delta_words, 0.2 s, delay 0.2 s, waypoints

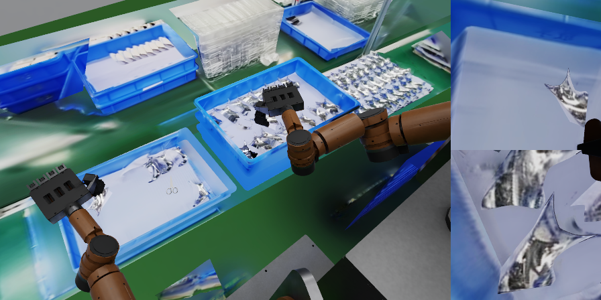R 180 825 812, -3 100 -4, -51 -5 -86, 64, tips -93 -71 152, -115 -138 151, -90 -156 149, -37 -90 42, -19 -109 35. L -492 841 488, 4 96 28, -99 0 14, 80, tips -93 67 154, -124 150 153, -100 171 152, -37 91 42, -18 109 35. Camera 986, 0 79 62, 100 0 0

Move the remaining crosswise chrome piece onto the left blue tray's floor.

R down 1 near 3 cw 1 close 14t500499499i508509500m508510500r500500500l500500499 L right 0 tipaway 0 close 1t500500500i500500500m500500500r500500500l500500500
